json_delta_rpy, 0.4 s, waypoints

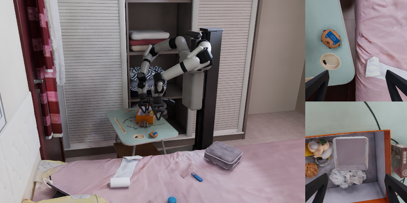R 314 -93 90, -13 19 -97, 55 83 8, 78. L 356 238 183, 1 0 -100, 14 99 0, 79. Camera 927 1695 851, -33 -88 -34, -94 35 0

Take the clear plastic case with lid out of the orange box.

{"right": {"position": {"x": -2.2, "y": -5.1, "z": -67.4}, "rotation": {"roll": -0.6, "pitch": -0.4, "yaw": 0.3}, "grip": 0.87}, "left": {"position": {"x": 0.1, "y": 0.0, "z": 0.1}, "rotation": {"roll": 0.0, "pitch": 0.0, "yaw": 0.1}, "grip": 0.89}}
